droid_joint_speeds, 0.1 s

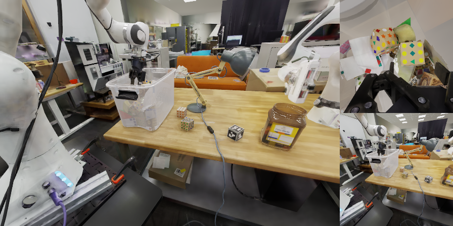R joints 7 24 9 -105 6 111 22, 529 177 228, -34 6 -94, 17 98 0, 76. Camera -3 -472 476, 70 52 -49, 57 -82 -6

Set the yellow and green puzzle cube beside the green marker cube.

[0.01, 0.00, 0.00, -0.04, -0.01, 0.06, -0.01, 0.13]
